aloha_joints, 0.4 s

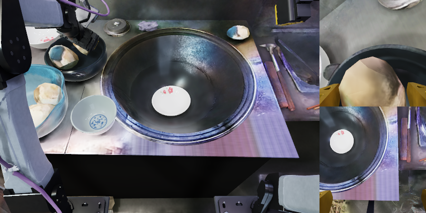R joints -12 76 98 -84 -6 -10, 272 -270 327, 49 1 -87, 0 -100 -1, 93. L joints 3 121 86 -13 -5 32, 549 274 88, 66 13 -74, -30 -86 -41, 65. Camera -64 0 544, 57 1 -82, 0 -100 -1
[0.049, 2.118, 1.503, -0.224, -0.089, 0.562, 0.70, -0.213, 1.327, 1.713, -1.459, -0.108, -0.180, 1.00]

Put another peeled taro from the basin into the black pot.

[0.081, 2.163, 1.521, -0.238, -0.085, 0.545, 0.26, -0.213, 1.327, 1.713, -1.459, -0.108, -0.180, 1.00]
